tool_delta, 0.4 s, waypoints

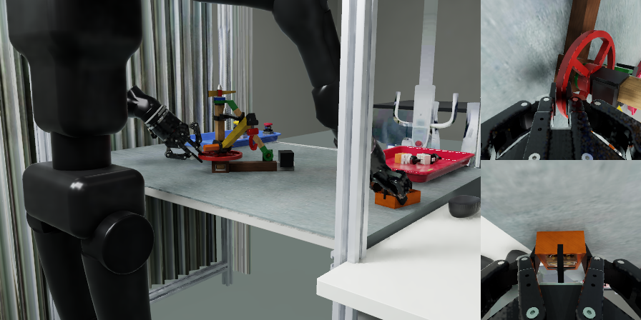R 327 270 976, 58 72 38, -55 0 84, 53. L -117 242 1319, 67 70 22, 67 -71 21, 13. Camera 289, 0 19 98, 100 1 0

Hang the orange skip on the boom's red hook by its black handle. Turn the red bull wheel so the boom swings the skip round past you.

R487501486500500500491 L493499501500509491487
